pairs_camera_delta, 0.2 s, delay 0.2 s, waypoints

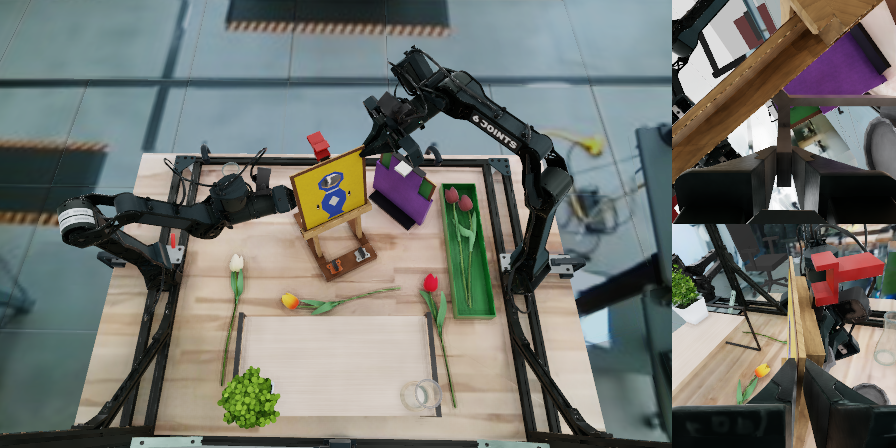R 59 -152 857, -81 58 10, -44 -71 55, 4. L -64 -73 960, 94 -26 20, -21 -2 98, 10. Camera 1040, 0 -42 -91

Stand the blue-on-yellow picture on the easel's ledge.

R: position x=+0 y=+0 z=+0 grip=+15 | L: position x=+0 y=-1 z=+0 rotation rx=+0.1 ry=-0.2 rz=+0.0 grip=-10
